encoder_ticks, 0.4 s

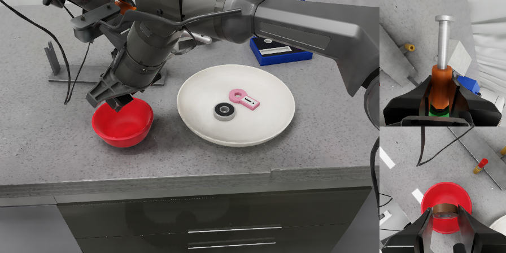R joints 48 102 -90 3 50 -1, 304 66 111, 32 42 -85, 76 -65 -4, 36. L joints -18 111 -106 -21 46 -62, 501 69 148, 56 -43 -70, 56 -43 71, 24. Camera -133 -34 480, 69 -1 -72, -4 -100 -2
2598,3205,1023,2081,2620,2033,36,1839,3312,840,1814,2576,1343,24

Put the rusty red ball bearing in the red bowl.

2609,3237,1006,2049,2625,2049,0,1841,3313,844,1814,2574,1344,0
